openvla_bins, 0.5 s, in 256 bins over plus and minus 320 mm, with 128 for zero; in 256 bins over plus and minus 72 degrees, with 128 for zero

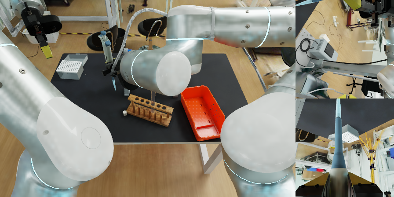R -140 -134 709, -53 -23 82, -79 49 -38, 22. L -351 -154 661, 46 87 -16, 23 -29 -93, 0. Camera 839, 1 -63 -77

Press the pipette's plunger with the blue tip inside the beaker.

186 118 127 122 150 155 0 128 128 128 128 128 128 0
